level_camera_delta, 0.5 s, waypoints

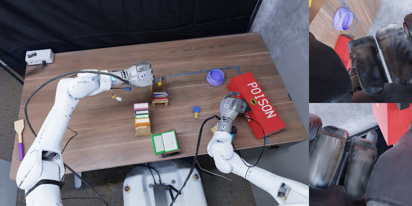R 410 924 454, 77 50 40, -7 69 -72, 54, tips -57 -134 241, -55 -199 241, -25 -147 137, -3 -149 134, 15 -155 126. L -22 795 507, 14 72 68, 89 -39 24, 89, tips -84 117 227, -90 225 224, -35 153 129, -16 156 127, 5 164 120. Camera 1038, 0 90 44, 100 0 0

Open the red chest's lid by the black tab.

R513526481501513475502t500500500 L532535520518515533499i500500500
